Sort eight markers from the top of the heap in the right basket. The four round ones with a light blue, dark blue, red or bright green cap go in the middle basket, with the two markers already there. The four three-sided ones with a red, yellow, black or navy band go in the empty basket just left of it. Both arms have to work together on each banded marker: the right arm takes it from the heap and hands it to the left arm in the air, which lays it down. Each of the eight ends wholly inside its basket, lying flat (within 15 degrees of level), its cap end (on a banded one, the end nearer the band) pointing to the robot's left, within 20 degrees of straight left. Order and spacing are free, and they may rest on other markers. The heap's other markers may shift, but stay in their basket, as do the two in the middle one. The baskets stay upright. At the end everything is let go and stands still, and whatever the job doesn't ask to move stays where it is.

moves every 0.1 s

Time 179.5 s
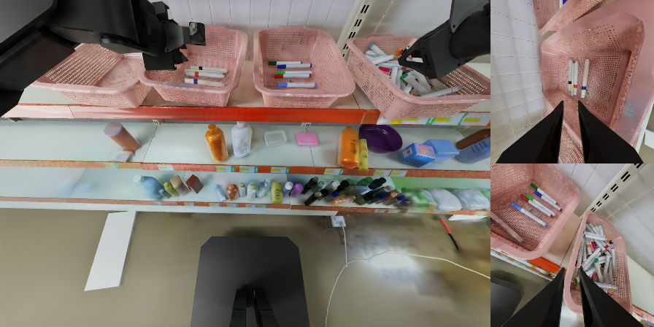C561 R583542334502565576582456535022e640500249 L462548352523561576498578438022e384525278

L498496482507501500500
L496497485505500500500
L496498487504500500500
L496498488504500500500
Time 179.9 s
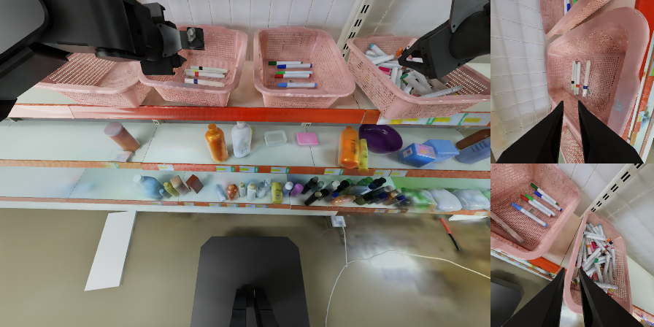C561 R583542334502565576582456535022e640500249 L462546348523555580498582443022e382526275

L495499488504500501500
L494499488504500501500
L495499490e494508490
L496501492e496507492
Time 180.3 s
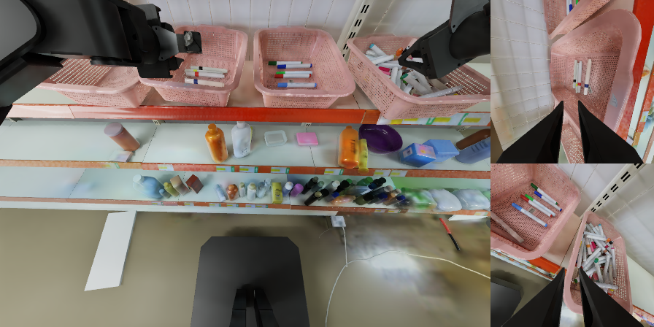C561 R583542334502565576582456535022e640500249 L462545346523552582498585447022e381528273

L497502495
L498501495
L497501495
L497501495
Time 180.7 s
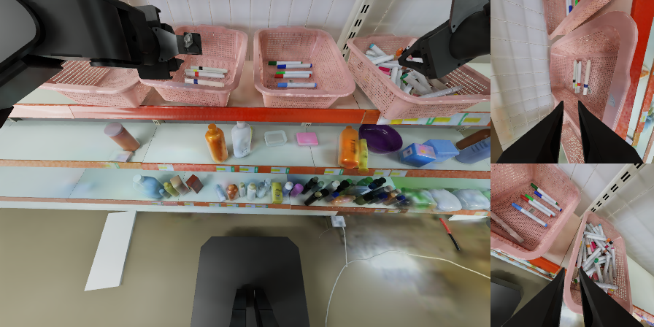C561 R583542334502565576582456535022e640500249 L462546345523552582498585447022e381528273

L496501497
L497500499
hold
hold
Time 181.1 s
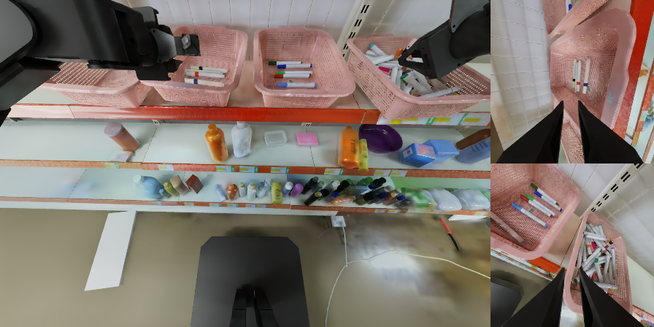C561 R583542334502565576582456535022e640500249 L461546345523552582498585447022e381528272

hold
hold
hold
hold
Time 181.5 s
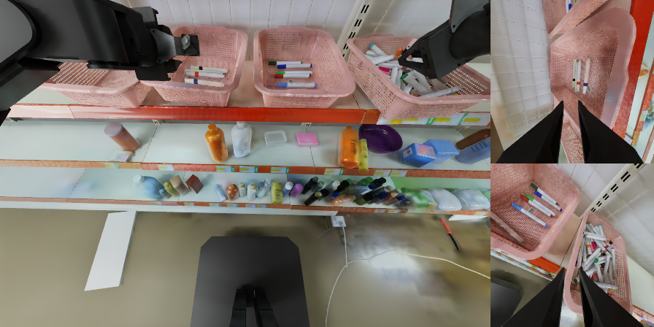C561 R583542334502565576582456535022e640500249 L461546345523552582498585447022e380528272

hold
hold
hold
hold
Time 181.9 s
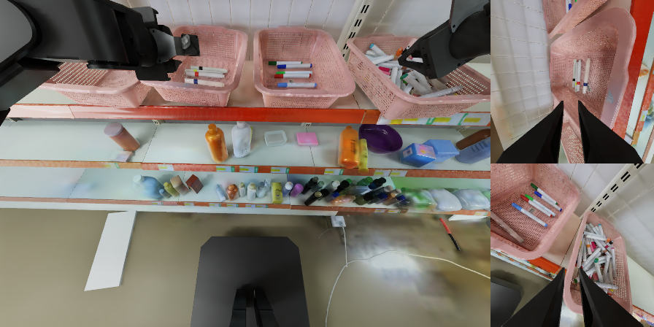C561 R583542334502565576582456535022e640500249 L461546345523552582498585447022e380528272

hold
hold
hold
hold
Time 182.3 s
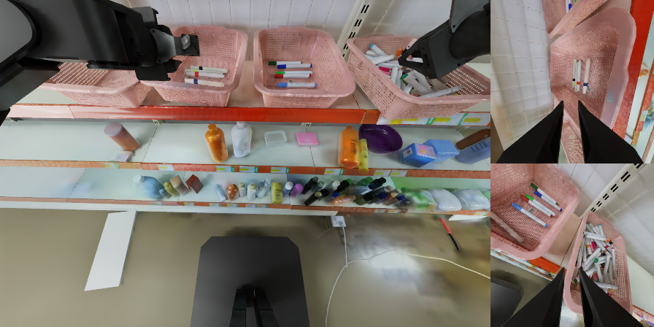C561 R583542334502565576582456535022e640500249 L461546345523552582498585447022e380528272

done
